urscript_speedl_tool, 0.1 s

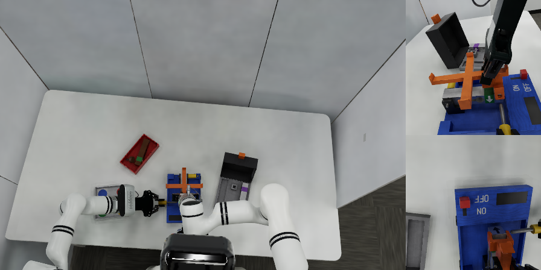R -62 1225 264, -12 92 37, -99 -12 -3, 14. L -148 1266 242, 74 65 16, 3 21 -98, 15. Camera 1323, 0 93 37, 100 0 0

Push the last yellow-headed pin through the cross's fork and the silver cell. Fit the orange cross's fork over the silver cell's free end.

speedl(in_tool([0.003, 0.019, 0.021, 0.36, 0.00, -0.16]), a=5) # right
rq_move(255) # right
speedl(in_tool([0.000, 0.000, 0.000, 0.00, 0.00, 0.00]), a=5) # left
rq_move(255) # left
